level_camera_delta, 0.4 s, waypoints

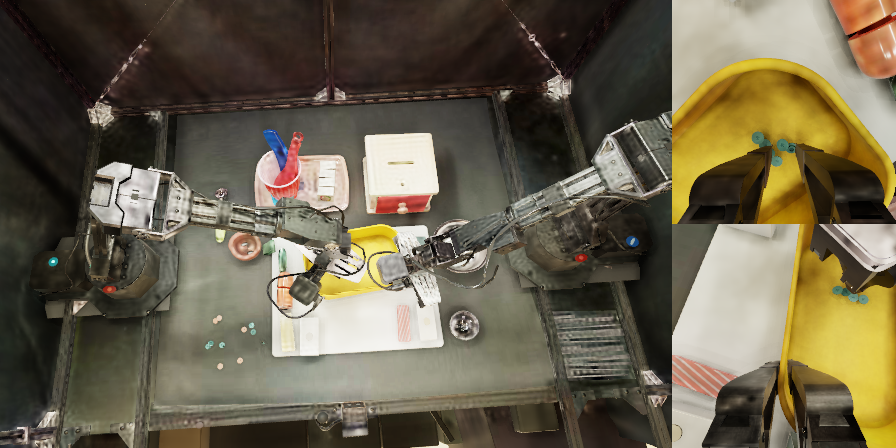R 105 925 220, -53 83 -16, -32 -2 95, 5. L -15 946 269, -3 100 1, -85 -3 52, 19. Camera 976, -1 93 36, 100 1 0

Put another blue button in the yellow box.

R500500500500500500495 L498478501500505499501
